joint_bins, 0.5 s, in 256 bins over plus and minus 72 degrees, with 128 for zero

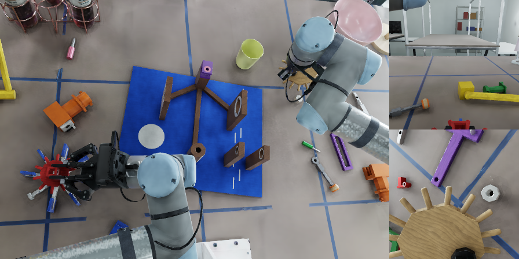R joints 43 -54 83 -93 94 196, 626 -327 78, 25 -36 -90, -55 71 -44, 10. L joints -15 -130 -90 -24 -79 -166, 311 359 98, 9 95 -29, 100 -9 2, 22. Camera 152 199 850, 32 -22 -92, -8 -98 20

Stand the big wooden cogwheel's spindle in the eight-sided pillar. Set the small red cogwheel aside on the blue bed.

126 131 152 108 140 97 1 151 158 77 85 159 83 1
